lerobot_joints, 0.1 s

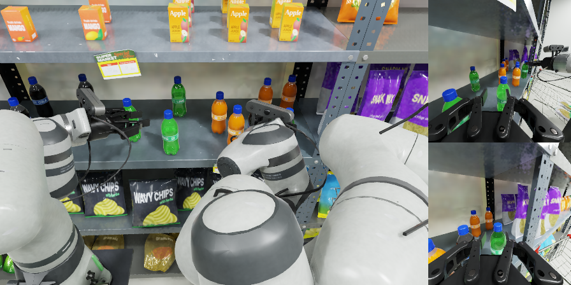R joints -40 -81 115 -169 -9 174 122, 415 -241 155, 81 -56 -18, -57 -82 0, 50. L joints -68 -85 121 -168 18 181 100, 424 183 156, 53 -82 -20, -84 -54 0, 50. Camera -328 13 690, 76 -5 -64, -5 -100 2
{"right_j1.pos": -39.8, "right_j2.pos": -81.0, "right_j3.pos": 115.3, "right_j4.pos": -168.6, "right_j5.pos": -8.6, "right_j6.pos": 174.1, "right_j7.pos": 121.9, "right_grip.pos": 57, "left_j1.pos": -68.2, "left_j2.pos": -84.6, "left_j3.pos": 120.8, "left_j4.pos": -167.6, "left_j5.pos": 18.0, "left_j6.pos": 180.9, "left_j7.pos": 100.4, "left_grip.pos": 56}

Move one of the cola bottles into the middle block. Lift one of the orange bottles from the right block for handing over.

{"right_j1.pos": -35.5, "right_j2.pos": -77.6, "right_j3.pos": 113.8, "right_j4.pos": -168.3, "right_j5.pos": -8.5, "right_j6.pos": 168.3, "right_j7.pos": 121.2, "right_grip.pos": 57, "left_j1.pos": -64.8, "left_j2.pos": -82.4, "left_j3.pos": 118.3, "left_j4.pos": -167.6, "left_j5.pos": 17.5, "left_j6.pos": 180.1, "left_j7.pos": 98.0, "left_grip.pos": 56}
